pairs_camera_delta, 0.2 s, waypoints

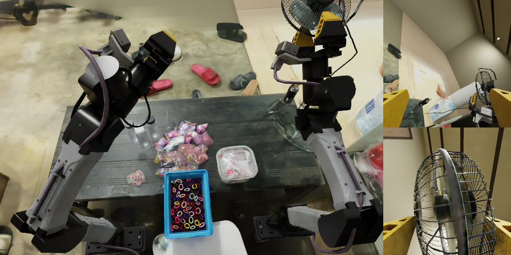R 296 -251 560, -8 -99 -10, 10 10 -99, 78. L -73 -185 546, 44 -79 42, 46 -20 -86, 93. Camera 935, -2 -52 -85

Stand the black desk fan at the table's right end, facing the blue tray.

R: position x=+31 y=+2 z=-31 rotation rx=+1.2 ry=+0.0 rz=+1.7 grip=-41 | L: position x=-15 y=-7 z=+28 rotation rx=-2.0 ry=-2.4 rz=-0.6 grip=+1
